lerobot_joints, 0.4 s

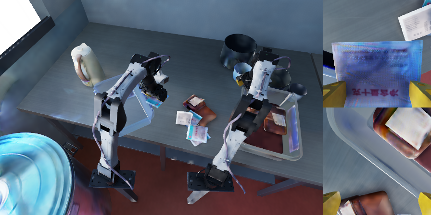R joints -24 121 126 -85 2 45, 399 -415 191, 16 -10 -98, -93 -36 -11, 82. L joints -24 116 115 -82 13 9, 362 32 177, 3 -24 -97, -56 -81 19, 64. Camera -179 -20 890, 56 3 -83, 3 -100 -1
{"right_j1.pos": -24.4, "right_j2.pos": 120.9, "right_j3.pos": 126.0, "right_j4.pos": -84.6, "right_j5.pos": 1.7, "right_j6.pos": 45.0, "right_grip.pos": 87, "left_j1.pos": -23.6, "left_j2.pos": 116.1, "left_j3.pos": 115.1, "left_j4.pos": -82.0, "left_j5.pos": 12.6, "left_j6.pos": 9.2, "left_grip.pos": 68}

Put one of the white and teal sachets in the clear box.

{"right_j1.pos": -17.6, "right_j2.pos": 120.0, "right_j3.pos": 123.8, "right_j4.pos": -85.5, "right_j5.pos": 3.3, "right_j6.pos": 28.9, "right_grip.pos": 87, "left_j1.pos": -17.4, "left_j2.pos": 106.4, "left_j3.pos": 102.4, "left_j4.pos": -78.0, "left_j5.pos": 5.2, "left_j6.pos": 0.2, "left_grip.pos": 63}
